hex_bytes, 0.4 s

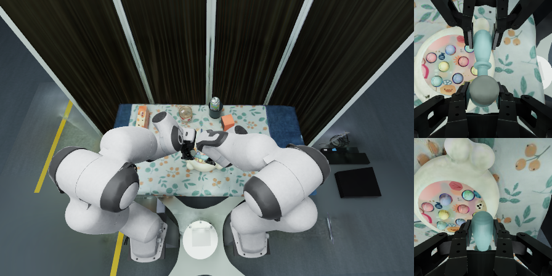R 12 1069 461, -41 91 5, -13 -1 -99, 29. L -73 1050 472, 36 93 -10, -11 -6 -99, 34. Camera 1191, 0 88 48, 100 -1 0

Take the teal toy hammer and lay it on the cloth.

800800800800800800FFE80080080080080080020E
